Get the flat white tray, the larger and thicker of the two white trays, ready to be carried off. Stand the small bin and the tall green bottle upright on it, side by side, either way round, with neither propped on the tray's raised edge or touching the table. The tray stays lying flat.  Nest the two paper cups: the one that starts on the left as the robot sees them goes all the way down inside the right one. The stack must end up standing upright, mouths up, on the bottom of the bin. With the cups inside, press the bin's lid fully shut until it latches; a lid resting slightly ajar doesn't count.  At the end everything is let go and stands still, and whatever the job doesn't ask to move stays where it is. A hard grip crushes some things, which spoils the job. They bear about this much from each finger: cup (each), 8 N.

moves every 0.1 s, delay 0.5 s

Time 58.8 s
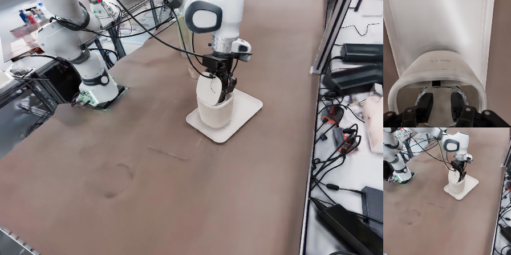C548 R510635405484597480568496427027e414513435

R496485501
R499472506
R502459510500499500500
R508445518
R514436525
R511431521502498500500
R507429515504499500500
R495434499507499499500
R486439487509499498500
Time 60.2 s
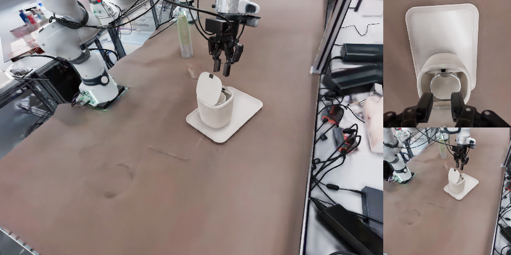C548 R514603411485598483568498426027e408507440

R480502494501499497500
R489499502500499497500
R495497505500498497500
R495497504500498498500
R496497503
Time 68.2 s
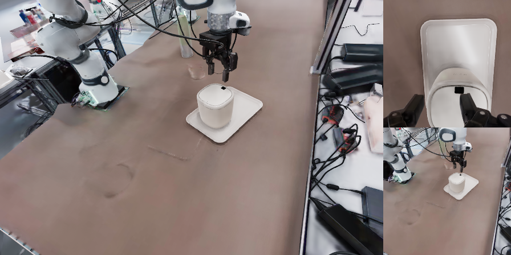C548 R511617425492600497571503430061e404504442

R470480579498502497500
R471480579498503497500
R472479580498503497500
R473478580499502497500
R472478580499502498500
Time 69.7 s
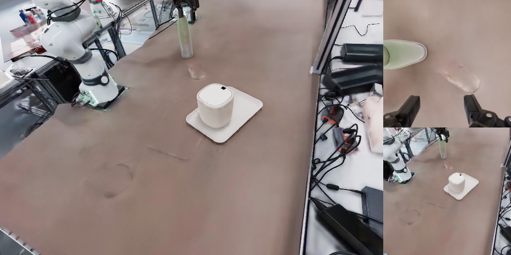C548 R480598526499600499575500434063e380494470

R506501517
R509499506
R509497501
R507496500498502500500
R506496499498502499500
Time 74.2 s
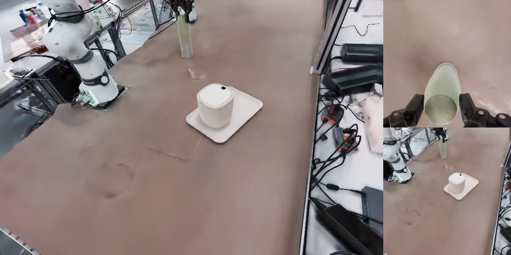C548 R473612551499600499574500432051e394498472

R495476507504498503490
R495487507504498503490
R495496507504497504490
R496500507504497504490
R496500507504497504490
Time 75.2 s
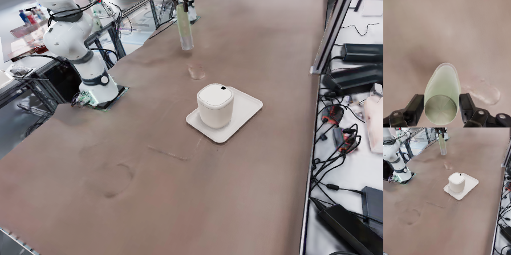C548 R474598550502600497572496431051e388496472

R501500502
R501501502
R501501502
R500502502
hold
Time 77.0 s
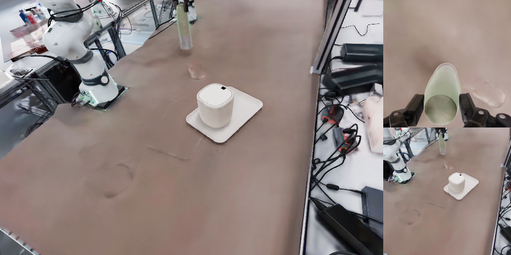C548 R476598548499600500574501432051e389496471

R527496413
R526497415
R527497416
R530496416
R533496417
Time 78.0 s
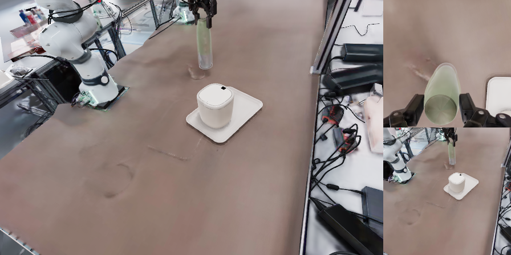C548 R504597485499600501573501431051e391496461

R543509418
R543510419
R538515431
R534520441
R524523462
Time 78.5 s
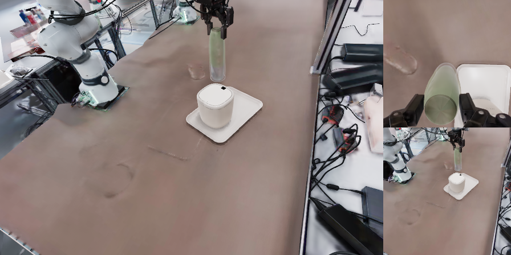C548 R518597454500600502573502432051e400500451

R516522478
R509520490497498500490
R505517495497498500490
R504512496496498499490
R505509496496498498490
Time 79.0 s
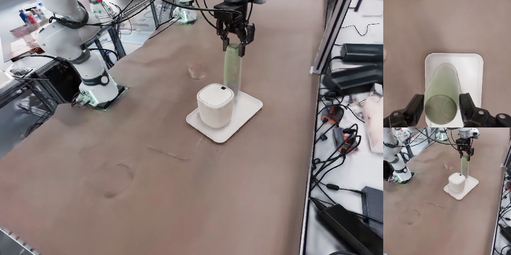C548 R530603428499600503573502431051e412509441

R505509496496498498490
R505509497496498498490
R504510497496498498490
R504510497496499498490
R503509497496499498490
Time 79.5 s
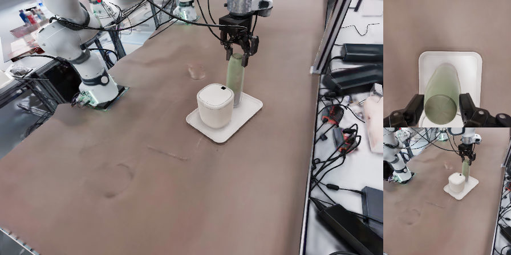C548 R531609427497600504573505432051e416513438

R503507497496499498490
R503506496496499498490
R503506496496499498490
R503506496496499498490
R503506496496499498490
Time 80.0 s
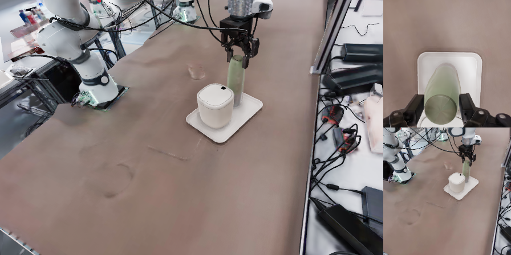C548 R531611427498600504573505432051e416513438

R502505496496499498490
R502505495496499498490
R500505494497500499490
R500505493
R499505493
R499505493
R499505493
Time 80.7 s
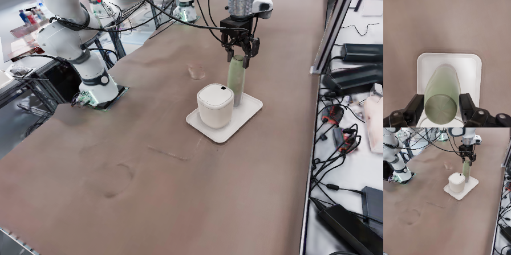C548 R532611427498600503574503433050e416513438

R499505493498500499514
R499505493498500499513
R499505493498500499513
R499505494498501500510
R497502499
R498498503
R499496504
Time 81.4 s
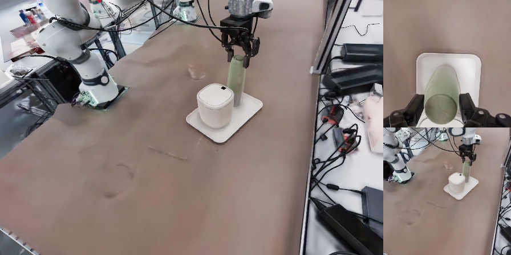C548 R532611427499600502574502433053e416513439

R499496502
R499496501
R498496500
R498496500
R498496500
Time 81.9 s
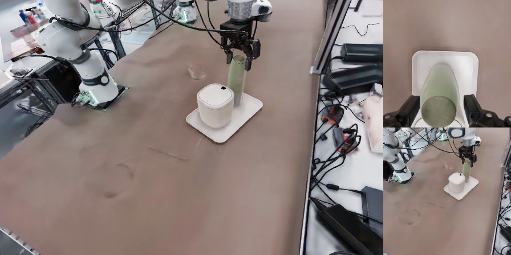C548 R532613426500600500574501433063e416513439

R498489500
R499482500
R500467501
R500456502
R501445504
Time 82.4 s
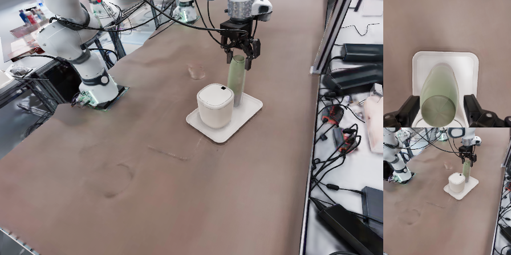C548 R532612426499600500574501432063e416513439

R501439505
R502447507
R503458508503499499500
R504478508504498499500
R504493508505498500500
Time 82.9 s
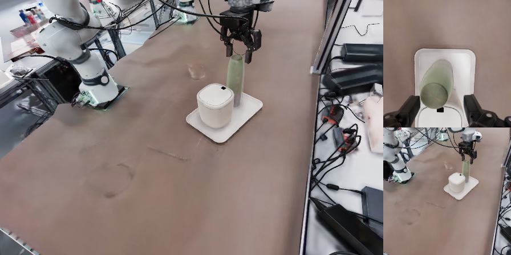C548 R532600424499600498573500432063e415511440

R503503508505498500500
R503506508505498500500
R504506508505498500500
R504506508505498500500
R504505506504498500500
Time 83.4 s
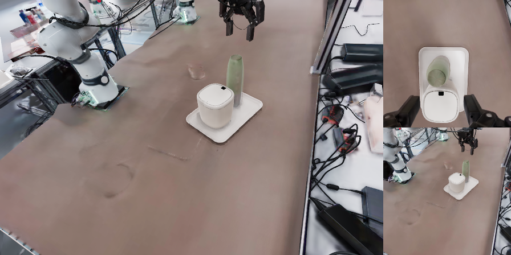C548 R531583424499600496573498431063e413509442

R504504504503498500500
R504502502
R503500500
R502499500
hold
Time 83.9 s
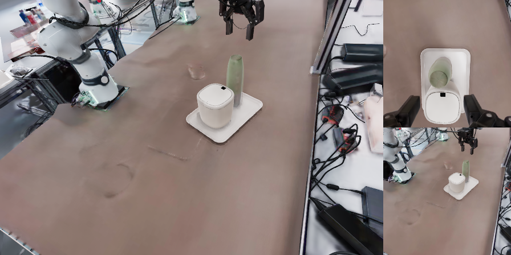C548 R531584425499600499573500431063e413509442

hold
hold
hold
hold
hold
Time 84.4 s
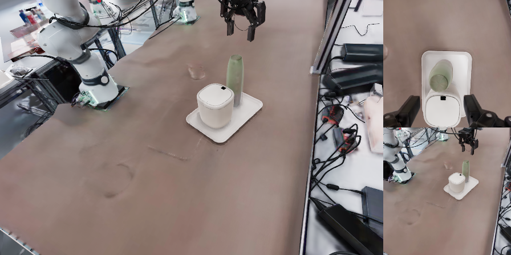C548 R533585426499600501574501432063e414510442

hold
hold
hold
hold
hold
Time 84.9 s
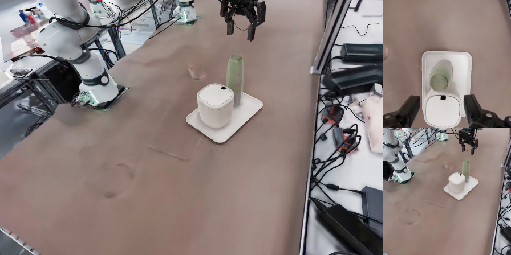C548 R532585426499600501574501432063e414510441

hold
hold
hold
hold
hold
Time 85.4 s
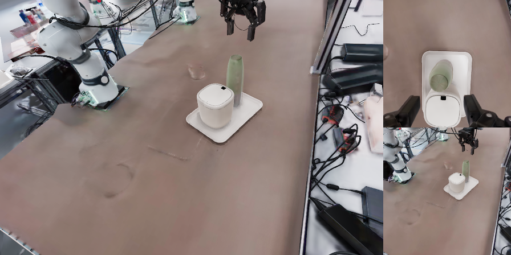C548 R532585426499600501574501432063e414510441

hold
hold
hold
hold
hold
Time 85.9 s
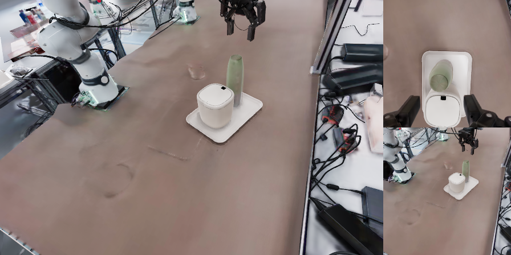C548 R532585426499600501574501432063e414510441

done
